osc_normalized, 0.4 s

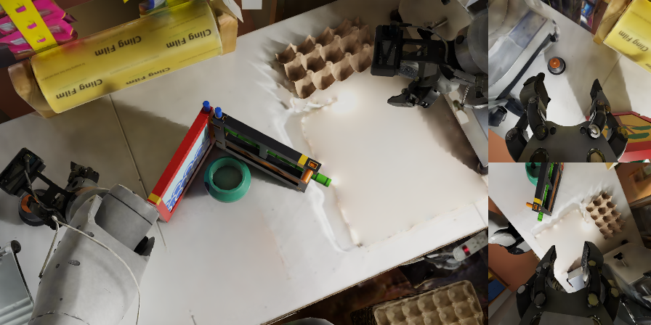R 452 -366 286, 27 39 -88, 84 -54 1, 49. L 542 205 175, 61 39 -69, 55 -83 2, 79. Camera 200 2 1063, 28 -12 -95, -39 -92 0

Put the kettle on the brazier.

[0.000, 0.000, 0.000, 0.000, 0.000, 0.000, 0.17, 0.024, 0.088, -0.089, -0.006, 0.025, 0.112, -0.32]
